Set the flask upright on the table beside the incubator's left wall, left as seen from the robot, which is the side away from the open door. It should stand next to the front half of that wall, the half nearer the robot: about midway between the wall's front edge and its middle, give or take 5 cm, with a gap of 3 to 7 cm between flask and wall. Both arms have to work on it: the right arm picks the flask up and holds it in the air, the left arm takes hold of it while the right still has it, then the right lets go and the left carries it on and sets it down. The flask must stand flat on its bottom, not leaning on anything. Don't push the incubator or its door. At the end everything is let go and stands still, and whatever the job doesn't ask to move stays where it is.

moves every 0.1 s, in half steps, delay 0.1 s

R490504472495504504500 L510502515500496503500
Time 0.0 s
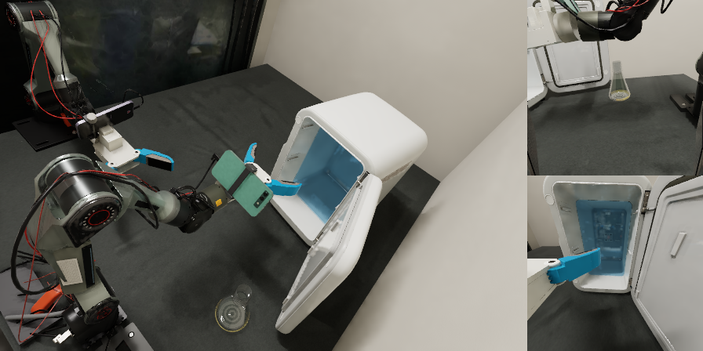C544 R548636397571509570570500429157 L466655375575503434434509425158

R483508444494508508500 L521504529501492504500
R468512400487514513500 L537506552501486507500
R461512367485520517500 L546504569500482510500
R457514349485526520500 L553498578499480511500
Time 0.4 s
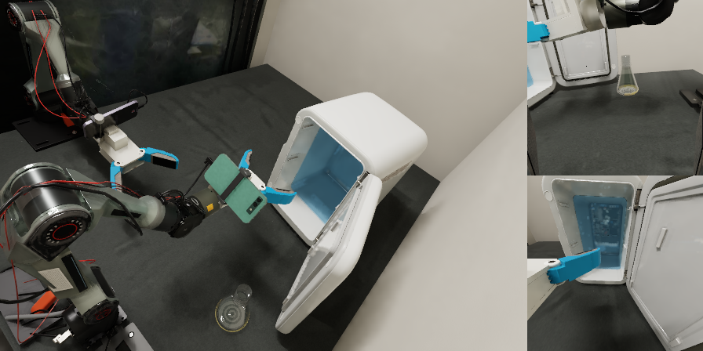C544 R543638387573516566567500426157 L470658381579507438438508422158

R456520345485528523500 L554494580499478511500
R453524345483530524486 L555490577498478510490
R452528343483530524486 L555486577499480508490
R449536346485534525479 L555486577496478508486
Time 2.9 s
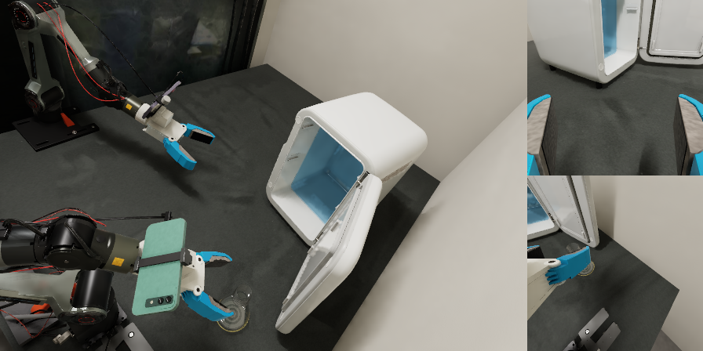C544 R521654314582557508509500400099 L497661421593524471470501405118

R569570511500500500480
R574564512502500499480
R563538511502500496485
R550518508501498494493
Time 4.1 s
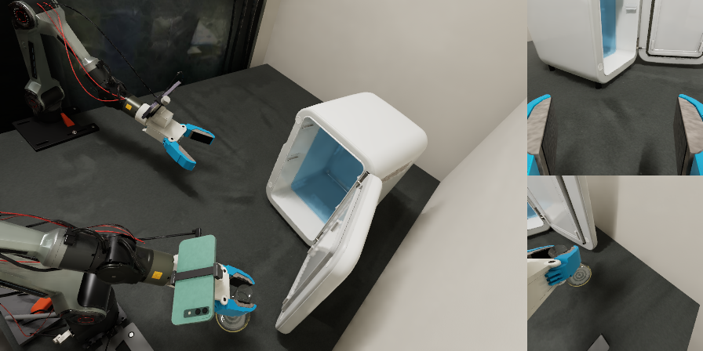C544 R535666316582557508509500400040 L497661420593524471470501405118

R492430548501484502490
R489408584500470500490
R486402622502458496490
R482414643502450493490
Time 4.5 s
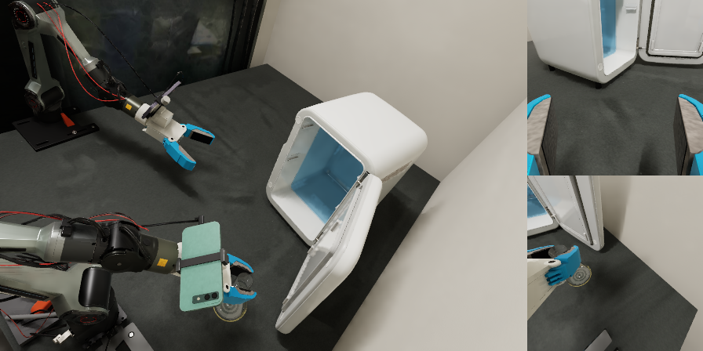C544 R533660324578561514519499402040 L497661420593524471470501405118

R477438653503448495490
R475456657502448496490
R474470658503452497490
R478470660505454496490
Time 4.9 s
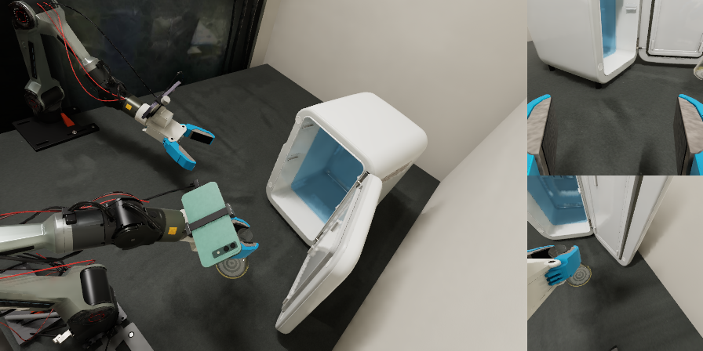C544 R530652348571560537546500411034 L497661420593524471470501405118

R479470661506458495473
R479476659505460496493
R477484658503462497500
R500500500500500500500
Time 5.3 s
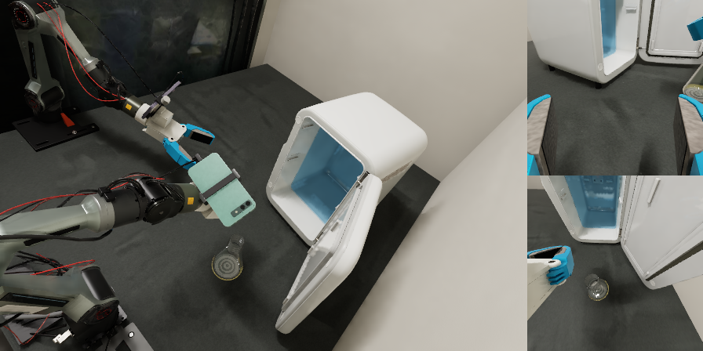C544 R526651373560560553566500425000 L497661420593524471470501405118

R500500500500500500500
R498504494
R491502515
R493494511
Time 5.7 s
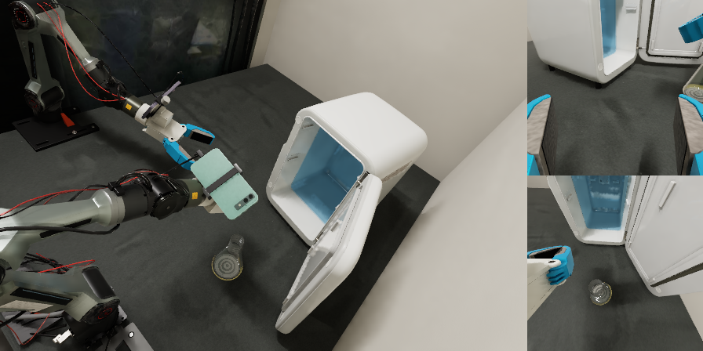C544 R527652376559560553567500426000 L497661420593524471470501405118

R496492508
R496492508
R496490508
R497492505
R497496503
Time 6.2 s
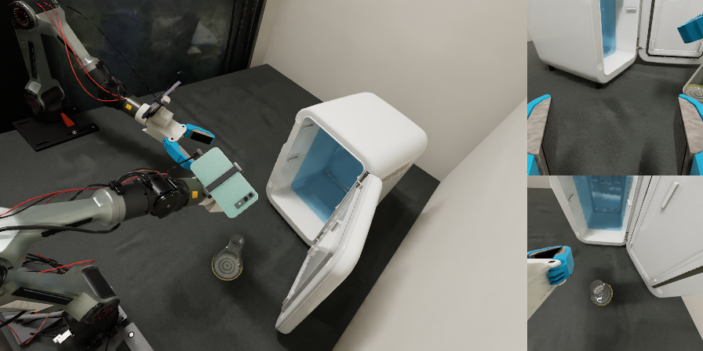C544 R526651376559560554568500427000 L497661420593524471470501405118

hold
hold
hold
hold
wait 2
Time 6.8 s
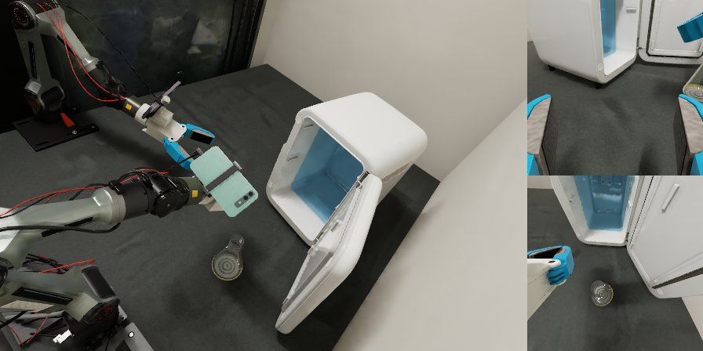C544 R526651377559560554568500427000 L497661420593524471470501405118

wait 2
R496490480502504499537
R493482457503508497537
R487476423503514495540
R482478396503520495540
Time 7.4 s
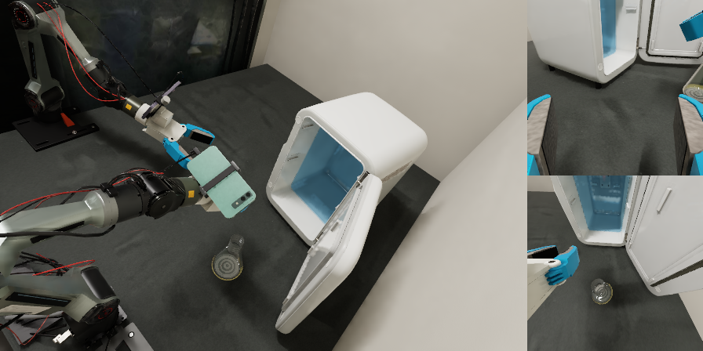C544 R525648374560558554567500426038 L497661420593524471470501405118

R477496380502524496540
R473514375502526496536
R474534389502524496520
R474544405502520496506
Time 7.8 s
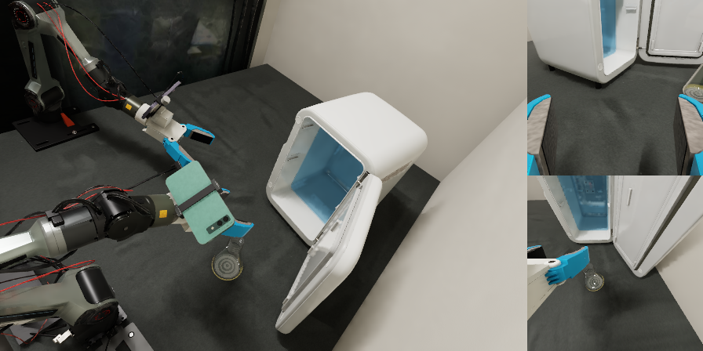C544 R521646356569554548557500418094 L497661420593524471470501405118

R482544430500516497500
R485538447500512497500
R493520469502508499500
R497514484
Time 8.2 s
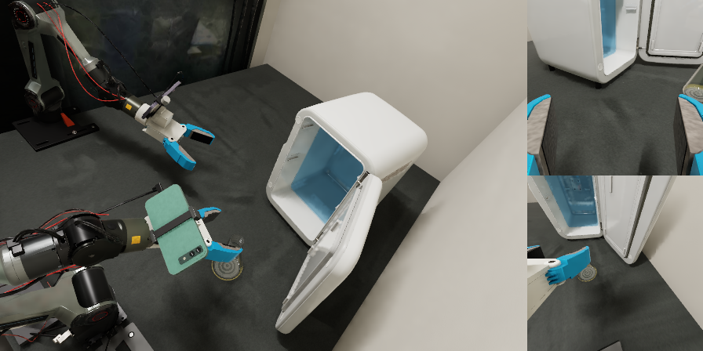C544 R517650345574551543550501413097 L497661420593524471470501405118

R499508493
R502506496
R502506496
R502506496
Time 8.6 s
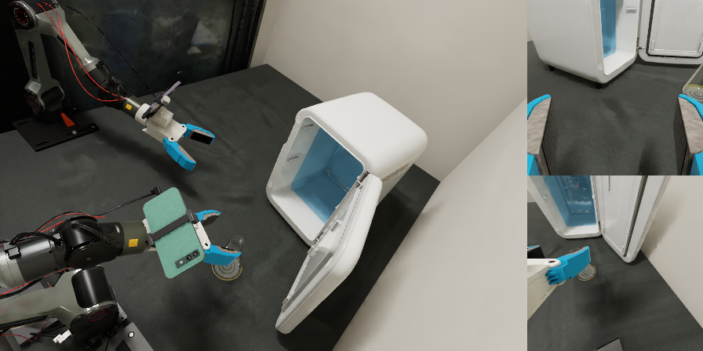C544 R517651343575551542549500413097 L497661420593524471470501405118

R500506497
hold
hold
hold
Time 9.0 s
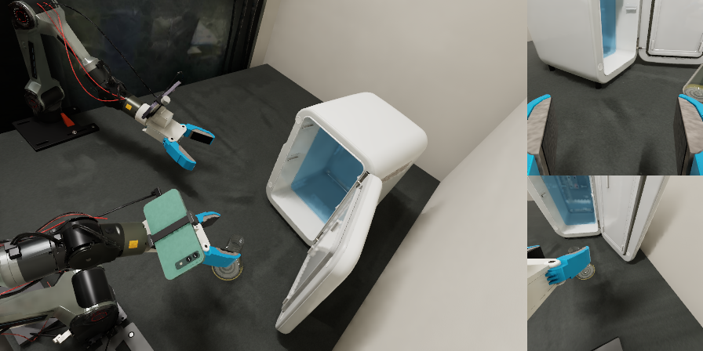C544 R517652343575552542549500413097 L497661420593524471470501405118

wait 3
R519530513
R537564524
R553576534499498498481
R560568536500500497481
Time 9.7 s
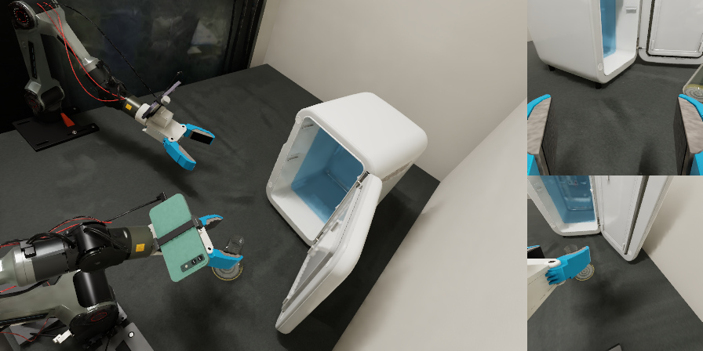C544 R520659345574552542549500413092 L497661420593524471470501405118

R554536531502500496485
R544514526502500493493
R525502515502500496460
R512500508500500497460
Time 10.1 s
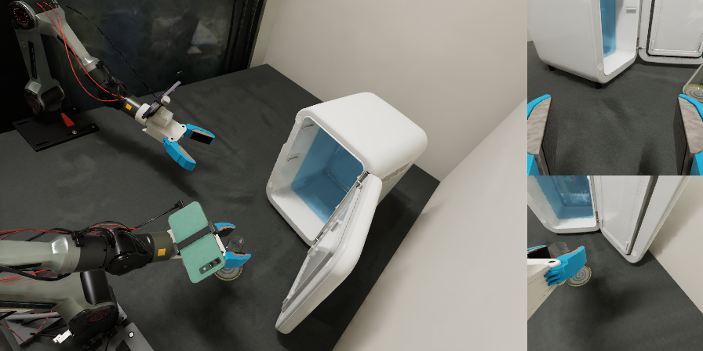C544 R528666349575552542549500413065 L497661420593524471470501405118

R504504505500500500460
R501504504498498501461
R501502504500498500461
R501502504500498500461
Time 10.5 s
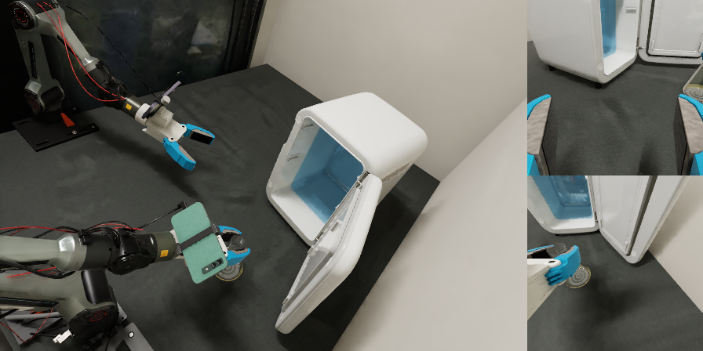C544 R529667349575552541548500412039 L497661420593524471470501405118

R499480508
R499458511
R494432541500488500490
R492406573502480499490
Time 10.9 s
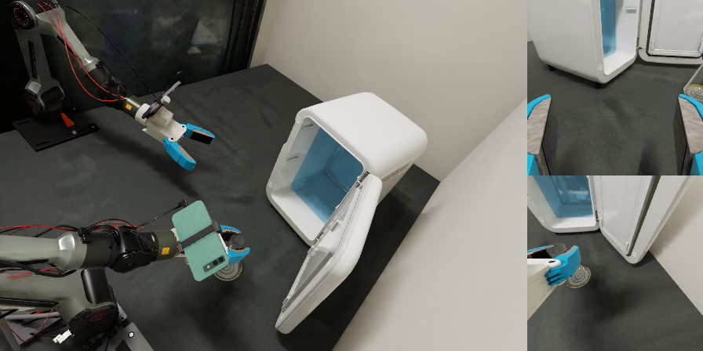C544 R528666350573554542550499413039 L497661420593524471470501405118

R491402606505472496490
R489416623505468496490
R484446632503468497490
R481466634502468499490
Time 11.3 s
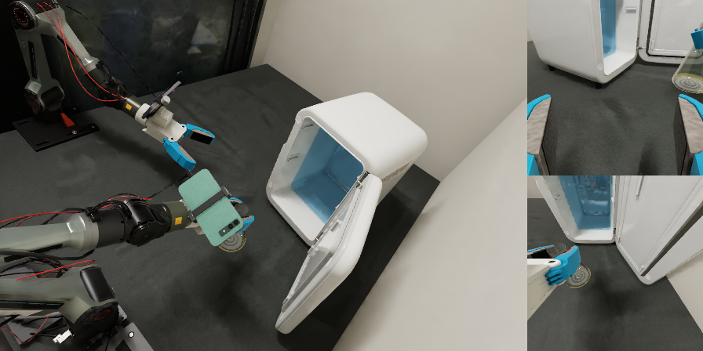C544 R527653367566553553563500422039 L497661420593524471470501405118

R482472639502470499490
R485466643505472496490
R488462647508474494490
R488462647508474494490
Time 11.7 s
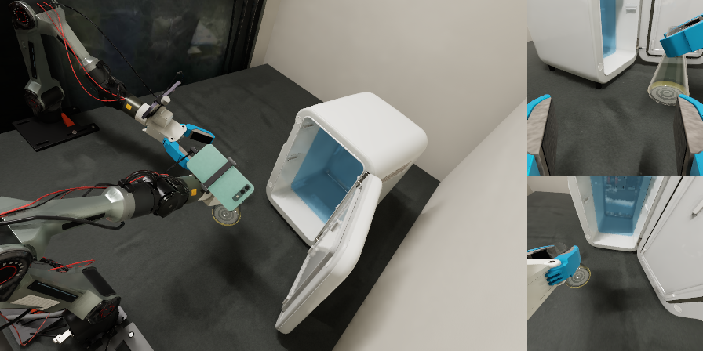C544 R523654389554556562576500434039 L497661420593524471470501405118

R491466634508478494490
R490468621508482494490
R491468597508486494490
R493466578506488495490
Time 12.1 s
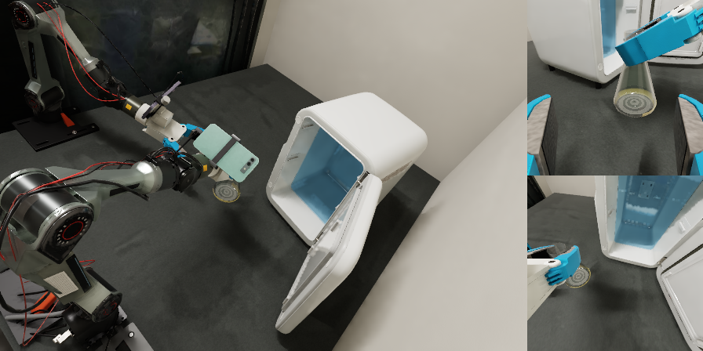C544 R521654409546556568583500444039 L497661420593524471470501405118

R499466550507494497490
R501468527507498497490
R501472514507498497490
R500472510506498495490
